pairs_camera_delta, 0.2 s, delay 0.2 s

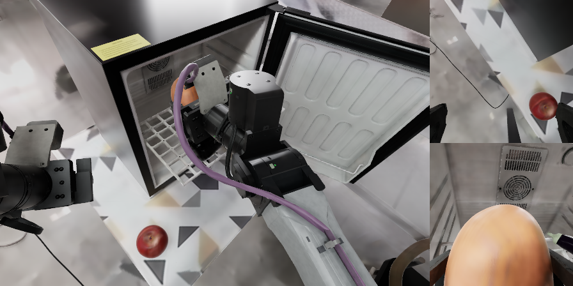R -48 -88 444, -57 -51 64, 81 -49 32, 69. L -272 72 392, -19 14 97, 97 -10 21, 90. Camera 697, 8 -60 -80

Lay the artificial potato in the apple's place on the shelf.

R: position x=-12 y=+10 z=+30 rotation rx=-7.9 ry=+3.6 rz=-3.6 grip=-4 | L: position x=+0 y=+0 z=+0
